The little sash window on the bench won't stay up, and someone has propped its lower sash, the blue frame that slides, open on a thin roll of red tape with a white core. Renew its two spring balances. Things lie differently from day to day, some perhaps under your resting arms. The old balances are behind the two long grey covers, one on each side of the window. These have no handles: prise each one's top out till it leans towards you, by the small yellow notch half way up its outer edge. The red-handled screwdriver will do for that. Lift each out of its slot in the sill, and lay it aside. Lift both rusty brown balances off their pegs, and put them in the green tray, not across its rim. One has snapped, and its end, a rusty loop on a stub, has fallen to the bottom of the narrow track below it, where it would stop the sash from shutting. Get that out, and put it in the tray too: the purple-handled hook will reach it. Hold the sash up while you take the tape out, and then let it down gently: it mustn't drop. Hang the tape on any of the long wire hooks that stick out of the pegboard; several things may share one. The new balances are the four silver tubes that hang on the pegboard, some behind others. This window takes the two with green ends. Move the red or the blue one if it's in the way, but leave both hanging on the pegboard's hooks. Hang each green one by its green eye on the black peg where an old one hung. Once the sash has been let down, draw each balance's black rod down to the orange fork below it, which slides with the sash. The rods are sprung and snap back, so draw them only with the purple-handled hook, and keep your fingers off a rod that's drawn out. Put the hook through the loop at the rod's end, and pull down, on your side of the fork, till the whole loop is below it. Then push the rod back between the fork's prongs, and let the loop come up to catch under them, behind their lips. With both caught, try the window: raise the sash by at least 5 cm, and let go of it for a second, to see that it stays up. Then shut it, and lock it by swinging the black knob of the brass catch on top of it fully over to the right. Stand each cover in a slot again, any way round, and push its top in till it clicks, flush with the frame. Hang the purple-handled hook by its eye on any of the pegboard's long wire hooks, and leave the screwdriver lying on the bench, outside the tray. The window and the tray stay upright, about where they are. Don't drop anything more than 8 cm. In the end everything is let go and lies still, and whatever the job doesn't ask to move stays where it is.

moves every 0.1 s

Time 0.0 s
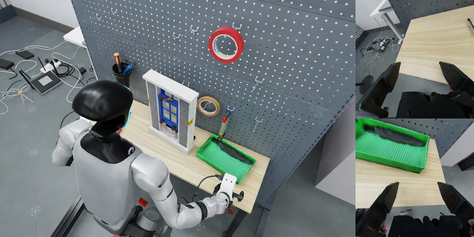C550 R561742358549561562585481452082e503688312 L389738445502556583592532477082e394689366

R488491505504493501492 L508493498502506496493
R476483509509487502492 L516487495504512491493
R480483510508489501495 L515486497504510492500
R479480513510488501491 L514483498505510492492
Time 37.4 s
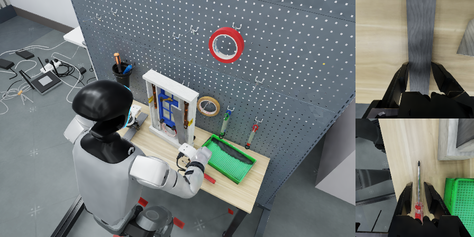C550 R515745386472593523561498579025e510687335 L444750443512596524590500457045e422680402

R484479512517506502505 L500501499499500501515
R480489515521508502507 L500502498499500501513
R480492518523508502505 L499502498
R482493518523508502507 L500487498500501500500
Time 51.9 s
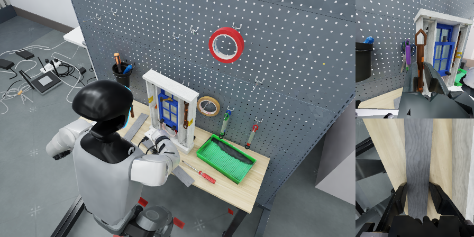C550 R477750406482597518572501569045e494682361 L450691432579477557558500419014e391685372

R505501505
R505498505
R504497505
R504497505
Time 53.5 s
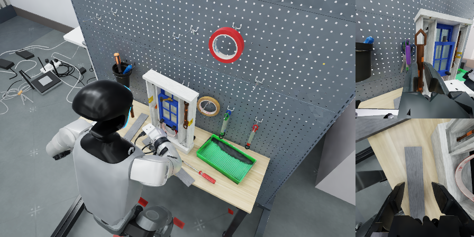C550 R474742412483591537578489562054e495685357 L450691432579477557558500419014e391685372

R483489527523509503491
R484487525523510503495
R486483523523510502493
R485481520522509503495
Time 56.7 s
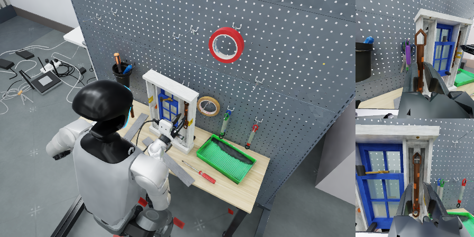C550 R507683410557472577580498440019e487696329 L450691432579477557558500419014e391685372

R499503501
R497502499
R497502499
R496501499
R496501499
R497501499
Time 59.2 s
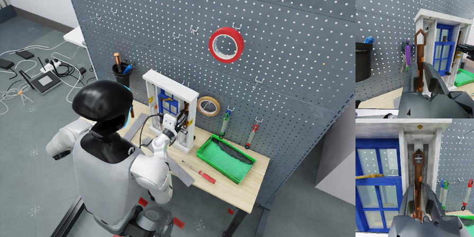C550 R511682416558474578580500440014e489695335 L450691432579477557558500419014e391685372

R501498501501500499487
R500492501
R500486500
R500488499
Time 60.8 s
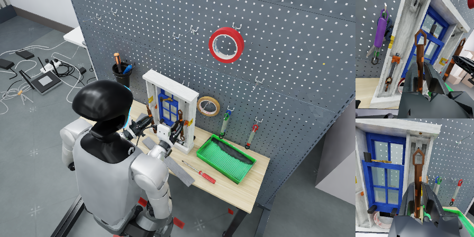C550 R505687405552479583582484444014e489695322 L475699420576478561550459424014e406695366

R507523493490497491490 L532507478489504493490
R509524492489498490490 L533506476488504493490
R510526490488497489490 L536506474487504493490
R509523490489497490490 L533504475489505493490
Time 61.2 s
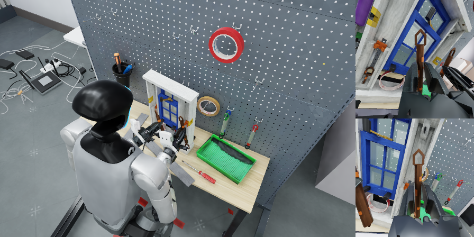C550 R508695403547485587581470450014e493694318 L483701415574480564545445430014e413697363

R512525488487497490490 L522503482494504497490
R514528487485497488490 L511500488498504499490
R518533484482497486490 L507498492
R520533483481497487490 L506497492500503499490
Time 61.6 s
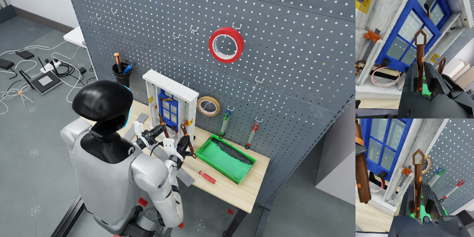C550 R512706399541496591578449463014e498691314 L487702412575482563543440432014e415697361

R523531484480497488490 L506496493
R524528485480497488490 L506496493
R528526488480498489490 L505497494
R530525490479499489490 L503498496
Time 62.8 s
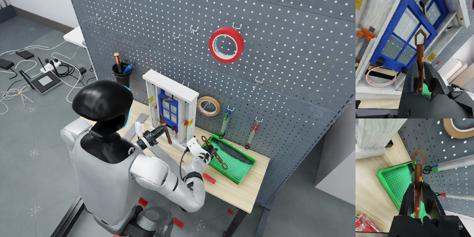C550 R541728401540552576560423521014e514684325 L489701410576481562541440431014e416697361

R533512497485506495490
R529513493487505495490
R526512494489504495490
R528511496489504494490
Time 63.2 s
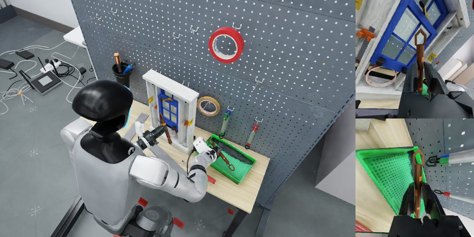C550 R549734400545561565558425531014e515683332 L489701410576481562541440431014e416697361

R520507496493503495490
R515507496496503497490
R511507498499502498490
R511507500
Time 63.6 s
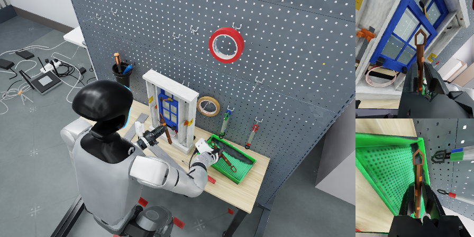C550 R551738400546564561557426535014e514683336 L489701410576481562541440431014e416697361

R511505500500501497490
R511504499500502497490
R510504499500502497490
R510504499
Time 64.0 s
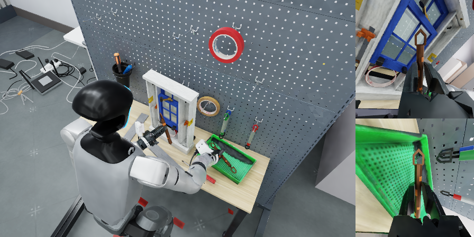C550 R551741400547564561557426535014e513684339 L489701410576481562541440431014e416697361

R510502499
R509499498
R508497499
R507496499
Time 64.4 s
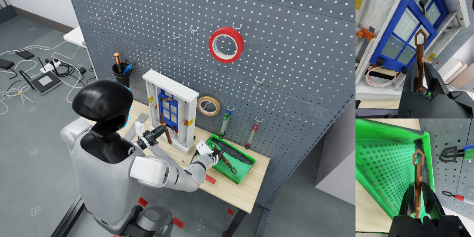C550 R552742400547564560557426535014e512684341 L489701410576481562541440431014e416697361

R507496499
R507496499
R507497499
R506497499
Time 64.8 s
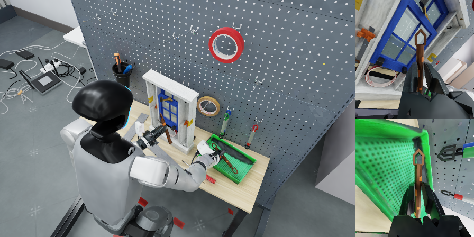C550 R553741400548563560556425534014e512684341 L489701410576481562541440431014e416697361

R503498500
hold
R501499500500500500517
R501499500500500500517
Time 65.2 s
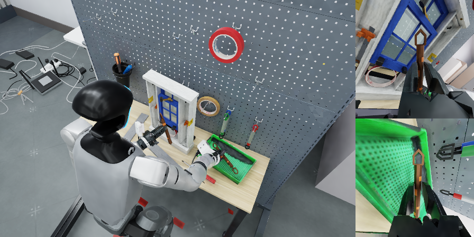C550 R554741400549563560556424534015e512684341 L489701410576481562541440431014e416697361

R493490491500500500514
R485480482
R475473483503499503500
R468471492506498507500
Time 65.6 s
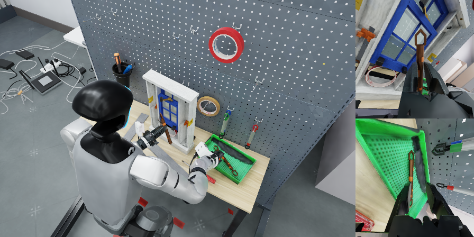C550 R551736394549563560555424535029e515683330 L489701410576481562541440431014e416697361

R461479501510497512500
R458487503512497515500
R468494503510498512500
R468492503510498513500
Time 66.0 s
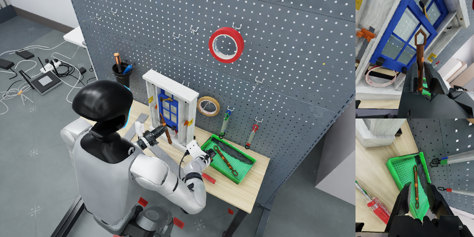C550 R539731394539561569563428528029e514683322 L489701410576481562541440431014e416697361

R464490502511498514500
R468491501509498513500
R468488501510498513500
R465485500510497514500
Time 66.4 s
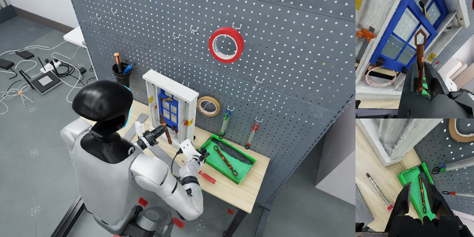C550 R527727395528558577573435522029e512684317 L489701410576481562541440431014e416697361

R468487499509497513500
R467483500510497514500
R464481498510497515500
R467483498509498514500
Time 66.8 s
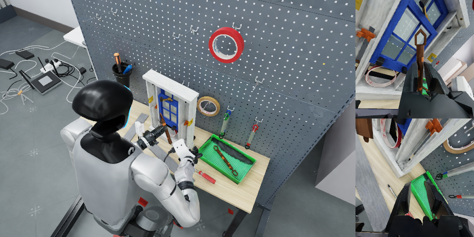C550 R517721394517552584581444519029e509684312 L489701410576481562541440431014e416697361

R465479498510497515500
R461477497511496517500
R455473497512495520500
R453472500513495521500
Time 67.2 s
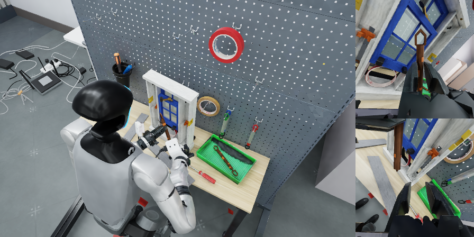C550 R505714393505544590589457516029e506684308 L489701410576481562541440431014e416697361

R462478501510496517500
R472485500507497513500
R479491499504498510500
R482494499503499509500
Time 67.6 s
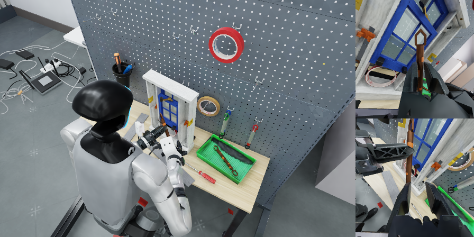C550 R497708394497536593593466516029e503685306 L489701410576481562541440431014e416697361

R484496498502499508500
R485497498502499507500
R485497498502498507500
R485496498502498507500
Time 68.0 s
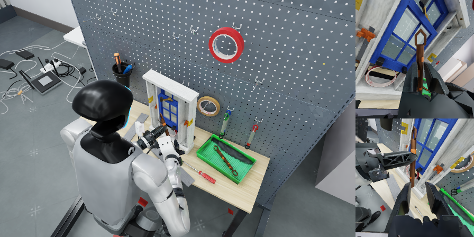C550 R494707395495533594594469516029e502686306 L489701410576481562541440431014e416697361

R486497498501499507500
R489498497500499506500
R491500497500499505500
R494502496499500504500
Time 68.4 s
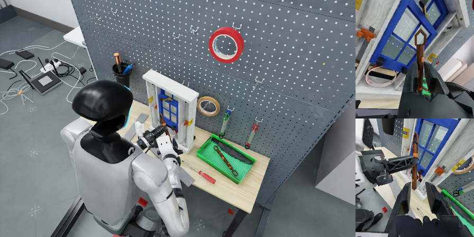C550 R493706395494531595595472516029e502686306 L489701410576481562541440431014e416697361

R494502497499500503500
R494502497499500503500
R494502497499499503500
R495501498
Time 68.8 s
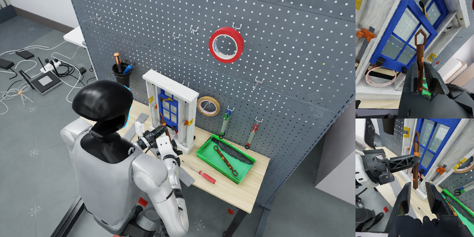C550 R492706394493532595595473516029e501686306 L489701410576481562541440431014e416697361

R496500499
R498500499
hold
hold
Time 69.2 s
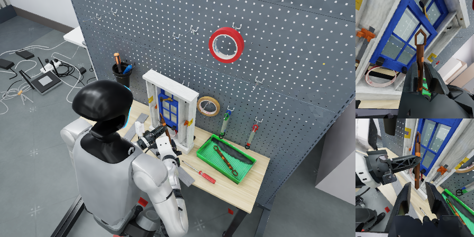C550 R491706394492532594595474517029e501686306 L489701410576481562541440431014e416697361

hold
hold
R500503510
R499506517499501501500
R499509520
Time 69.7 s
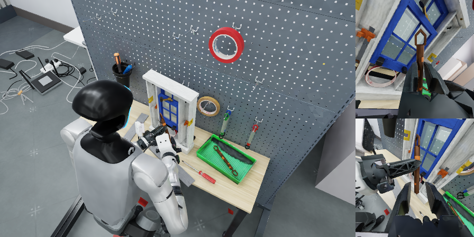C550 R491706398492530595595475516029e501688309 L489701410576481562541440431014e416697361

R499511515
R500509513
R501507510
R501505509
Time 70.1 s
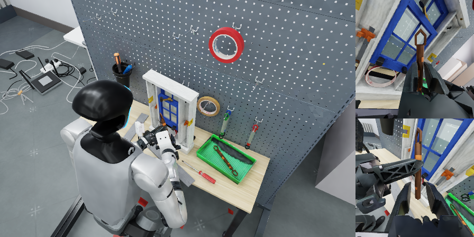C550 R490709402492532594596476516029e500690314 L489701410576481562541440431014e416697361

R501505508
R500504509
R500504509
R500504508
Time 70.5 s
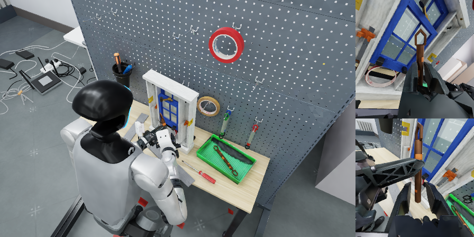C550 R490710405492533594596476516029e500691316 L489701410576481562541440431014e416697361

R501503505
R501501503
R501499502501500499470
R501499502501500499470
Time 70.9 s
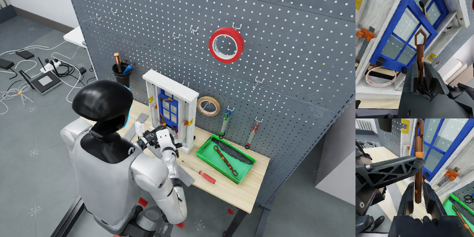C550 R490711405493533594596476516016e500691317 L489701410576481562541440431014e416697361

R500498502501500499484
R500499502500500499486
R500499501500500499486
R500499501500500500486
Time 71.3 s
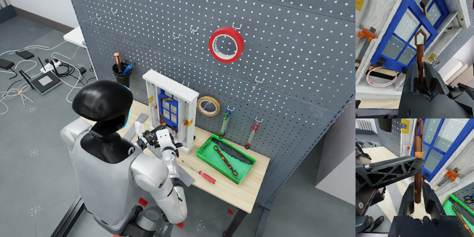C550 R490711406492533594596475516015e501691317 L489701411576481562541440432014e416697361

hold
hold
hold
hold
L501500499501500500516
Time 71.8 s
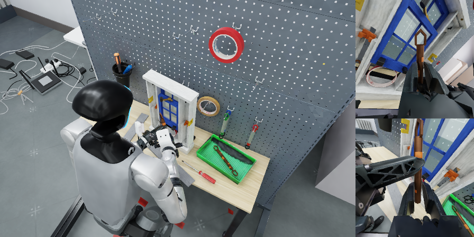C550 R490711406493533594596475516015e500691317 L489701410576481562541440431015e416697361

L501501499500500500516
L500501499500500500513
L498502501
L498502501
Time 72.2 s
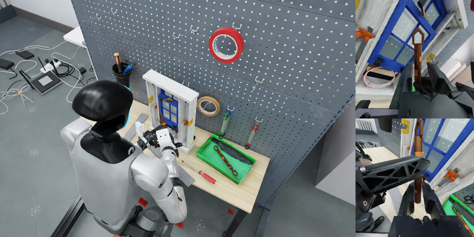C550 R490711406492533594596475517015e500691318 L489701410576480561540440431028e416697361

L499502501
L499502501
L486504494501500501500
L473507488501500502500
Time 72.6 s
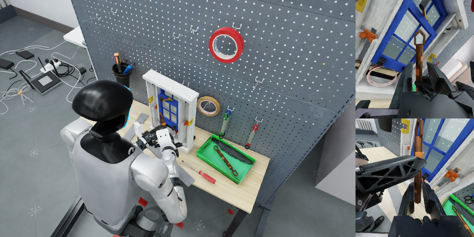C550 R490711406492534594596475517015e500691318 L488701410576480562541440432028e416697361

L472505485
R506506498498500496490 L478499504504501504500
R512514496494501492490 L481490524507500506500
R517519494491501489490 L480491537508500510500
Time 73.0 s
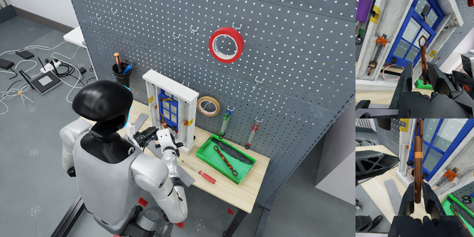C550 R492712406494535593595472517015e501691318 L478703410579484559544449427028e406695361

R514517495492501491490 L485494529504499507500
R517516491492500491490 L485493530504499507505
R520516488492500490490 L483491534505498508505
R525517485490500488490 L479489541507499510500
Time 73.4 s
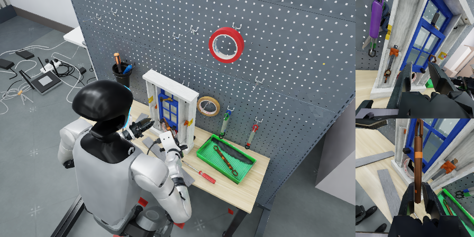C550 R498716403498543590591463519015e504689317 L473701420581489557549460423032e400692369

R520513488492501491490 L484490531504498506500
R523513484492501491490 L483488531504498507500
R528512479493500491490 L482485534505498508500
R534512475492499489490 L478483541507498511500
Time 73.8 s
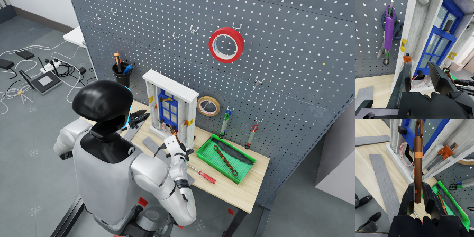C550 R504720398502550586588457523015e507687314 L468699428582495556552469421032e396689375

R525508483495500492490 L483486531505498506500
R526507483495500493490 L484484529505498507500
R531509480494500493490 L482482532506498508500
R539510475492500491490 L479479538507498511500
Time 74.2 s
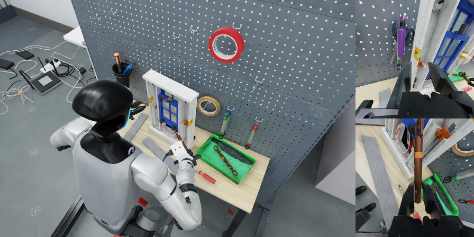C550 R514723391506556583582450528015e511682310 L463695439583503556555483418032e392683382

R530507482495501494490 L484481530505497506500
R532507486494502493490 L491481530505497507500
R537509488493502492490 L498478531506497509500
R544511487491502490490 L499476534508498512500
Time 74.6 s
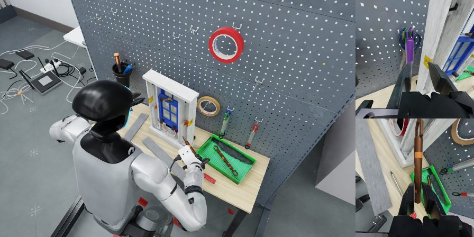C550 R522725387510560579579447531015e513678308 L462691446583508555556493417032e391678387

R547510494490504489490 L497483524505497507500
R548510499489506488490 L495489515502497502500e502499504
R548511501489506487490 L495492509501497499500
R548515500487507487490 L495488509502497498500
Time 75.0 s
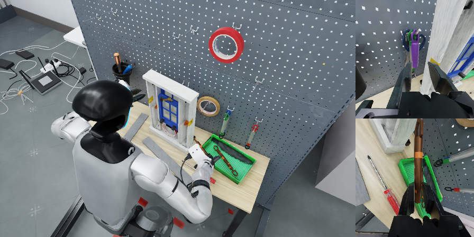C550 R536728388519565573573441534015e517678314 L462690450582513556557498418032e393677390

R548514503487508488490 L495488508503498498500
R546514502487509488490 L496488507503498498500
R548515498488509488490 L497490506502499498500
R549517496488507487490 L498494504
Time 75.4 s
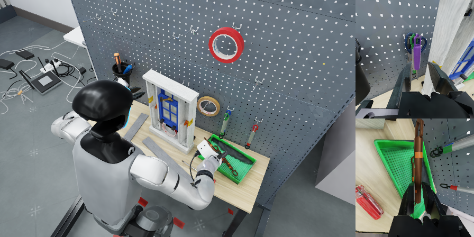C550 R550732392533570563567436536015e518679325 L461688451581511557558500418032e392677390

R540513495491505490490 L499496503
R528521494493504493490 L499498501
R520529496496503496490
R515522496497503497516
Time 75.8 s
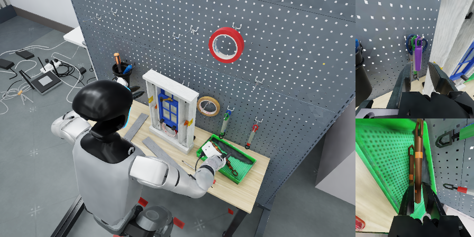C550 R556739394538571559564434538015e517681334 L461687452581511558558500418032e392677390

R514511490497502497516
R512501490498502497513
R509499493498502497500
R509499493498502497500
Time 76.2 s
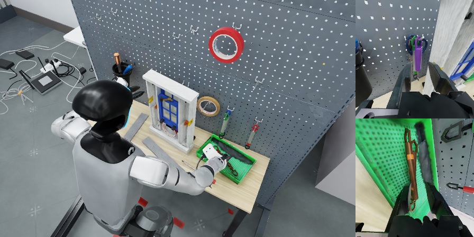C550 R557742393539571558564434539029e516681337 L461687452581510557558500418032e392676390

R509499494498502498500
R508500494
R499488488
R490476483
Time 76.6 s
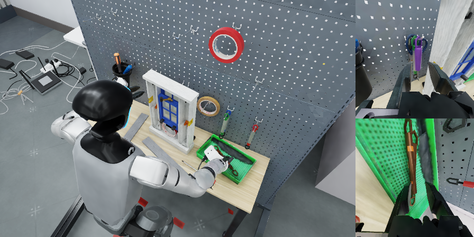C550 R559741388542572555563433540029e517681334 L461687452581511557558500418032e392676390

R489476490
R485475502506501504500
R491472503508503505500
R494473505514505507500
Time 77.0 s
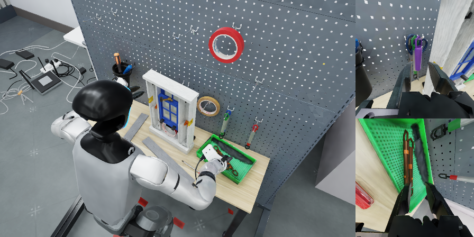C550 R555732387541570558565433536029e519678324 L461687452581511557558500418032e392676390

R495477514519506510500
R497480516521508511500
R496481516521507511500
R496482515521507511500
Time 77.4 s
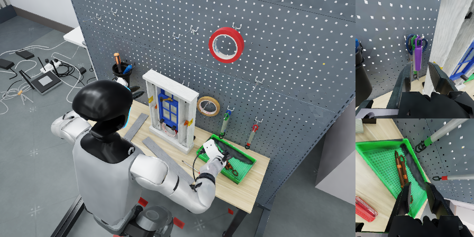C550 R554726391538561570574435516029e518679321 L461687452581511557558500418032e392676390

R497482515522507511500
R498481514522508511500
R498482512521508511500
R498481512521507511500
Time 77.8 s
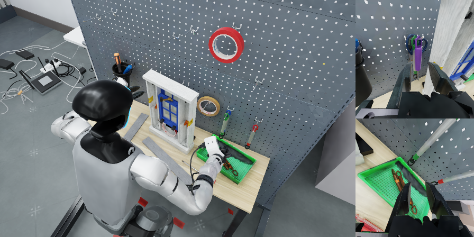C550 R552721396537548580582443496029e515682321 L461687452581511557558500418032e392676390

R498481513521507511500
R499481512521507511500
R498482511521508511500
R498481510521508511500
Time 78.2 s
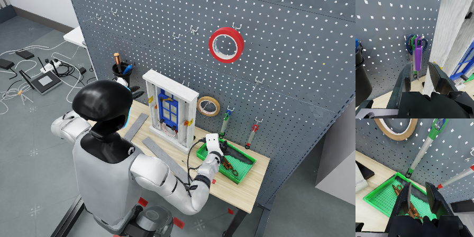C550 R551715401539533586587457477029e512685322 L461687452581511557558500418032e392676390

R498481509520507512500
R498481509520507511500
R498481509521507511500e485511508
R498481510520507511500
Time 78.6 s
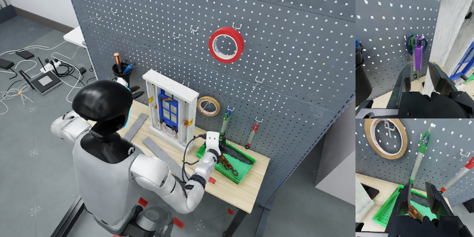C550 R549710404542519589589476462029e508689325 L461687452581511557558500418032e392676390

R500481509518506509500
R500483508515505507500
R499487507512504506500
R499488506510503505500
